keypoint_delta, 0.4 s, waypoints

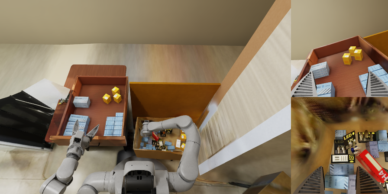R 37 1431 549, 0 98 21, 100 0 -1, 74. L -341 909 419, 0 38 93, 96 26 -11, 119. Camera 1136, 2 82 57, 100 -2 0

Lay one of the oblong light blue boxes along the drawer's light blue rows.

R507539502495500498504500500
